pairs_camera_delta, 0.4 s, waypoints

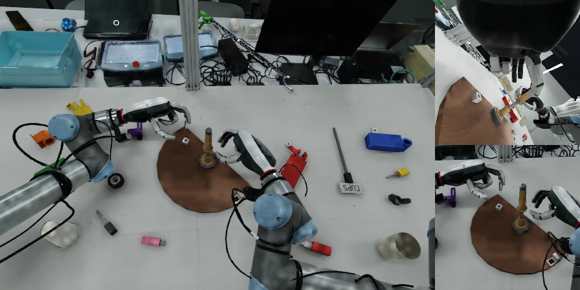R 8 9 808, -96 -3 27, 17 -86 49, 35, tips -29 111 191, -30 161 192, -52 159 185, -19 106 114, -62 116 85. L -130 -57 817, 70 49 -52, -68 69 -27, 62, tips -66 -92 182, -64 -172 185, -84 -159 173, -37 -102 119, -79 -117 77. Camera 844, 5 -50 -86

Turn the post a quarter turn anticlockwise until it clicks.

R: position x=+13 y=-2 z=-4 rotation rx=+0.1 ry=-0.1 rz=+0.2 grip=+7 thumb thumb_x=+0 thumb_y=+0 thumb_z=+0 index index_x=+0 index_y=-1 index_z=+0 | L: position x=+0 y=+0 z=+0 rotation rx=+0.0 ry=+0.1 rz=+0.0 grip=-2 index index_x=+0 index_y=-1 index_z=+0 ring ring_x=+0 ring_y=+0 ring_z=+0
